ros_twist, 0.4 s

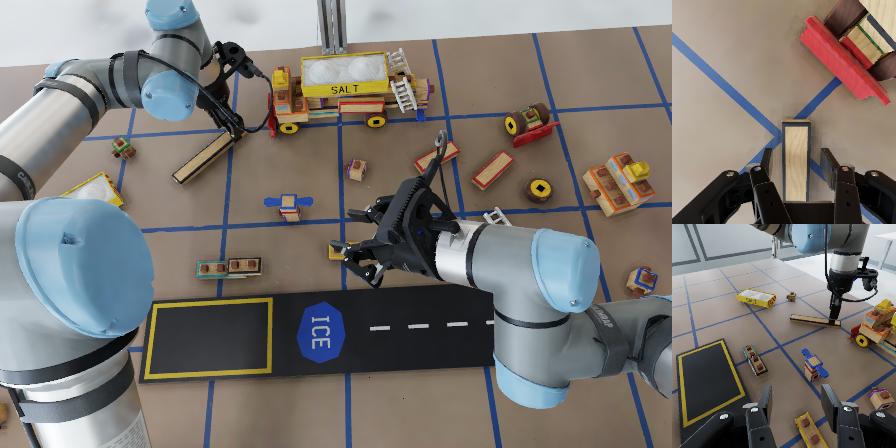R 440 -17 216, 41 71 -57, 87 -50 0, 51. L 771 237 30, 0 0 -100, -72 -69 0, 53. Camera 197 -27 807, 40 4 -92, -3 -100 -6

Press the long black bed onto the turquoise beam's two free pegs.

right_twist: {linear: {x: 0.000, y: 0.000, z: 0.000}, angular: {x: 0.00, y: 0.00, z: 0.00}}
right_gripper: {position: 0.050}
left_twist: {linear: {x: 0.001, y: 0.000, z: -0.010}, angular: {x: 0.00, y: 0.00, z: 0.00}}
left_gripper: {position: 0.053}
